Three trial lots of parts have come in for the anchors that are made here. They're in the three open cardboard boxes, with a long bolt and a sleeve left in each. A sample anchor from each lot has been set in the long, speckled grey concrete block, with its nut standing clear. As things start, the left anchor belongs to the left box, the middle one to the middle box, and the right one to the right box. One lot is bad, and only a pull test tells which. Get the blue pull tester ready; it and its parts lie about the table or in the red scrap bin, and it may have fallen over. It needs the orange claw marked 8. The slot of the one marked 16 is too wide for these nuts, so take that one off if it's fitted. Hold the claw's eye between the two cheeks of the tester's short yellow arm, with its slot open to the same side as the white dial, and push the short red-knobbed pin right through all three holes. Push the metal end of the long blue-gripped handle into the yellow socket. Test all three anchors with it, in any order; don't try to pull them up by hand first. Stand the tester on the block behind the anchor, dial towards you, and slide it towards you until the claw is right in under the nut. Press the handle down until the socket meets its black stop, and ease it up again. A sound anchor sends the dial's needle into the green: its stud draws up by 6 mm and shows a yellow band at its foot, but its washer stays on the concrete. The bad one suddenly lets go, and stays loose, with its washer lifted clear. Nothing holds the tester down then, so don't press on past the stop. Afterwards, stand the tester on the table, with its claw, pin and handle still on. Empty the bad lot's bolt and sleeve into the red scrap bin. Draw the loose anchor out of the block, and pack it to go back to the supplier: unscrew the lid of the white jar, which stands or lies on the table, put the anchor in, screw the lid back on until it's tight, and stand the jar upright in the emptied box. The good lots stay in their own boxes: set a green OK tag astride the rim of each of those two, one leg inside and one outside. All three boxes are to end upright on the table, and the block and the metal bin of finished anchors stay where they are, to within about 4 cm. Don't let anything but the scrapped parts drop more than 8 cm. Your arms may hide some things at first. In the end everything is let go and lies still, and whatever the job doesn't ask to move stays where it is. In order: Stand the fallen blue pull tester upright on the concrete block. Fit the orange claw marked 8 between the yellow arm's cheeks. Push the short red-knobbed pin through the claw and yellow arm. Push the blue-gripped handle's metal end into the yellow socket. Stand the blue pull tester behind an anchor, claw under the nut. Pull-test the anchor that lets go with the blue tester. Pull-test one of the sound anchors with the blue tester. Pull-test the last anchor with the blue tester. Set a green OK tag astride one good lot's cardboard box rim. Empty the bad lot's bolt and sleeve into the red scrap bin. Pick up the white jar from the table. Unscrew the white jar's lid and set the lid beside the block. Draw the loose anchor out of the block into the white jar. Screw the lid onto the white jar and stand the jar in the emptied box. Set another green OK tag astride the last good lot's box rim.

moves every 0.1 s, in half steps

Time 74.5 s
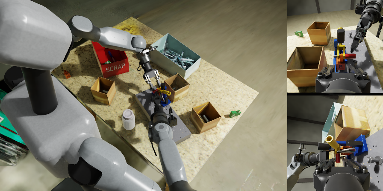C552 R525734435494528596515595473027e539687275 L526744447543563435415502447038e424652467

R493486479 L492480514
R494484476 L491474518
R494482476 L492474514
R495486482 L493482511
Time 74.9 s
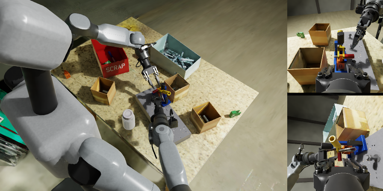C552 R525731431494528596515595473027e539684271 L524739450543563435416503447038e422649467

R494484484 L495482509
R494480484 L494478507
R494476484 L495472511
R494476484 L495472511
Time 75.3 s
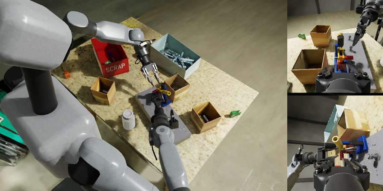C552 R525728428494528596515595473027e539681269 L523735452543563435416502447038e420647468

R496478484 L495474509
R496486491 L497484503
R495494496 L499494502
R494496498 L498500499
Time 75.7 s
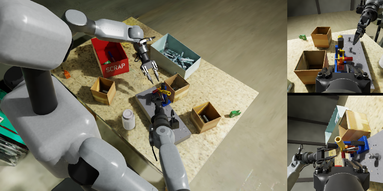C552 R525726427494528596515595473027e538679267 L523732453543563435416503447038e418645468

R494498498
R494498498
R494498500
R494498500
R494498498
R494498498
R494498500
R494498500
R494498500
R494498500
R494498500 L474502526507500506500e489488503
R494498498 L407502591523498521500e454456508
R496498499 L323492665540492538500e412422509
L262472699545484549500e381408505
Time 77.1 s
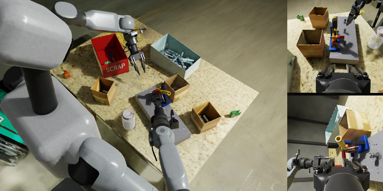C552 R524726427494528596515595473027e538679267 L496732477530582451418496443038e407636469

L242462679540480550500e373418495
L275462627528480541500e387438488
L353472570516486525500e426466488
L442488522506496510500e471486494
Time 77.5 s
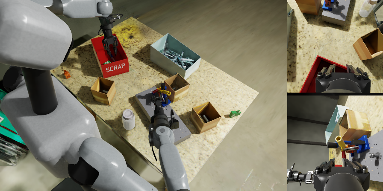C552 R524726427494528596515595473027e538679267 L457726500513595470428488432038e387624468

L492498500
hold
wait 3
L496520522508504502500e512502501
L486566575525512507500e542510505
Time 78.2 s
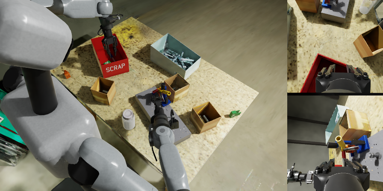C552 R524726427494528596515595473027e538679267 L457729505510596475425491434038e390625468

L472608627540522513500e573522507
L467614644545532516500e588532505
L474592626539534515500e580534503
L487554579525524509500e554526500
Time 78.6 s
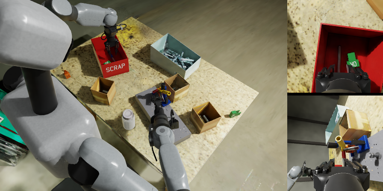C552 R524726427494528596515595473027e538679267 L453749530500600502413501451038e404630469

L491520533509510505500e521512499
L495502509
hold
hold
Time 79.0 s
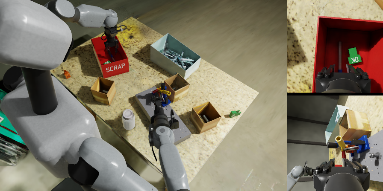C552 R524726427494528596515595473027e538679267 L452751532499600505412501453038e407631469

hold
L499512502500500500485
L501524504500500500485
L499530504500502500490
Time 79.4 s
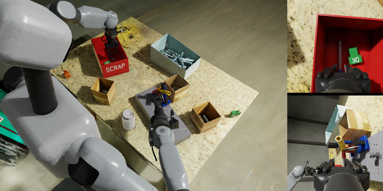C552 R524726427494528596515595473027e538679267 L452754533498600505411501453025e408633469

L501526502
L501522502
L501520502
L501518502
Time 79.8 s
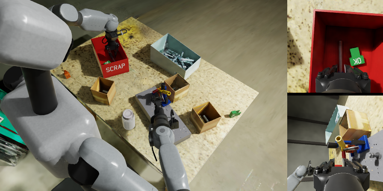C552 R524726427494528596515595473027e538679267 L452758533498600505411501454024e409636469

L499516502
L502514501
L502512501
L502512501
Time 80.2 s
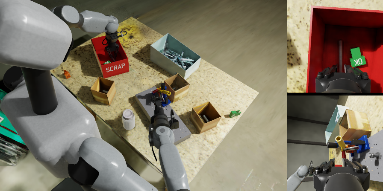C552 R524726427494528596515595473027e538679267 L452761533498600505411501454024e410638470

L499512502
L500510500
L502508501
L502506501
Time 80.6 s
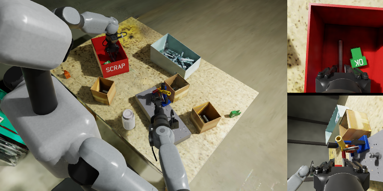C552 R524726427494528596515595473027e538679267 L452763533498600505411501454024e410640470

L502504501500500500476
L502500501500500500476
L502500501501500498487
L500500500501500498489
